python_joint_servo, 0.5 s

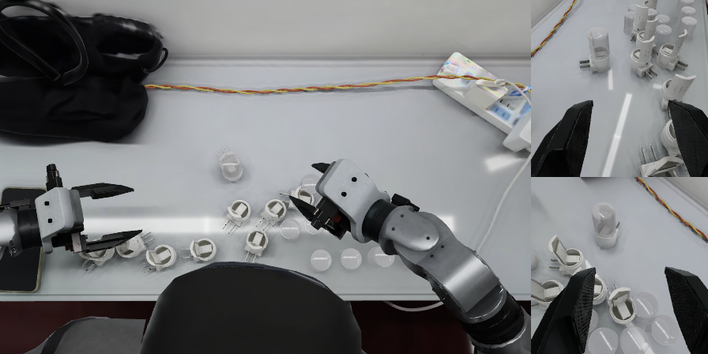R joints -19 -48 11 -50 52 62 15, 219 -32 121, 39 74 -55, 89 -46 1, 48. L joints 39 61 26 -14 -42 -11 -70, 150 196 111, 36 -83 -43, -91 -40 1, 53. Camera 95 6 707, 21 3 -98, 15 -99 0
right.servo_j([-0.334, -0.844, 0.185, -0.873, 0.905, 1.083, 0.256])
right.gripper.move(0.048)
left.servo_j([0.681, 1.056, 0.456, -0.245, -0.737, -0.191, -1.223])
left.gripper.move(0.053)

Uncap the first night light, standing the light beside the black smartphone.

right.servo_j([-0.711, -0.102, 0.410, -0.522, 1.275, 1.591, -0.738])
right.gripper.move(0.047)
left.servo_j([0.105, 1.230, 0.074, -0.169, -0.776, -0.037, -1.284])
left.gripper.move(0.054)
